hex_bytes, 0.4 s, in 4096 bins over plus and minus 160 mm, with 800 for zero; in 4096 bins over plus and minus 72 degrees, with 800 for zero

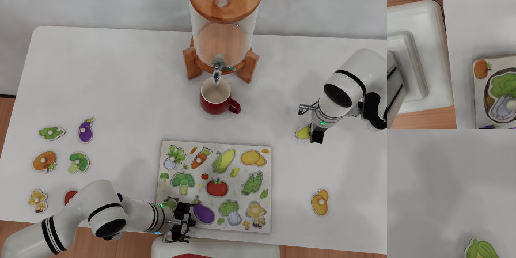R 267 778 222, 13 99 4, -16 6 -98, 13. L -50 820 -7, 39 92 -7, 18 -1 98, 0. Camera 836, -5 96 28, 100 5 0

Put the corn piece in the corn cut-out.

51E98D79878879BC9CFFF800800800800800800FFF
